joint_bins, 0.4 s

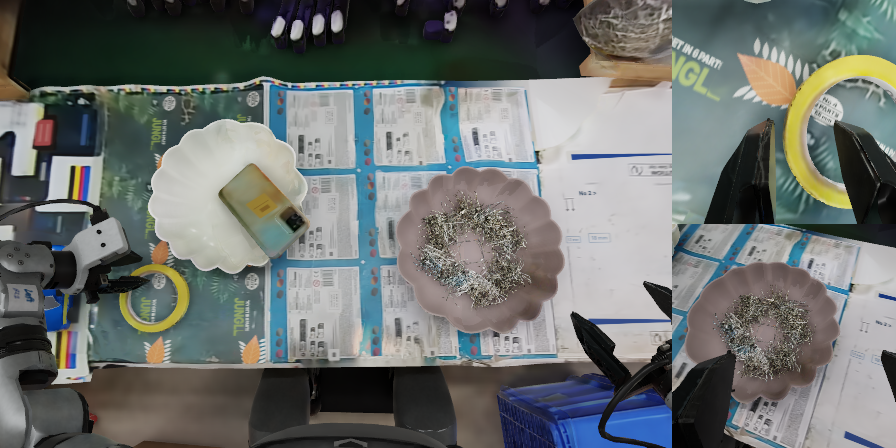R joints 21 -39 -71 -47 29 74 72, 169 -276 204, 74 33 -58, 38 -92 -5, 80. L joints -23 66 -10 43 -7 -4 -83, 221 311 23, 9 -51 -86, -87 -46 18, 33. Camera 152 0 697, 20 3 -98, 1 -100 -3

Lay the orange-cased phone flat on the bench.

128 128 128 128 128 128 128 255 134 153 115 98 100 148 134 236
